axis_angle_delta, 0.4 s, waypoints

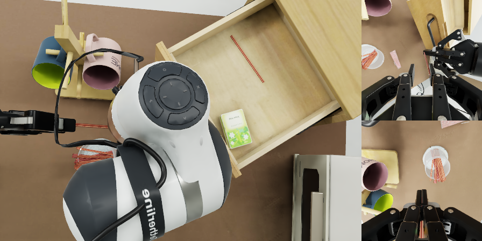R 603 -87 329, -1 20 -98, -100 -6 0, 3. L 595 5 387, 4 -74 -67, 3 -67 74, 29. Camera 553 -140 1010, 10 -8 -99, 5 -99 9

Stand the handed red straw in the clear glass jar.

right position: 0.0 0.2 0.0; rotation: -0.04 0.32 0.95 0.2; gripper: 0.0
left position: 0.2 -0.8 0.8; rotation: 0.90 0.39 0.20 1.6; gripper: 0.0
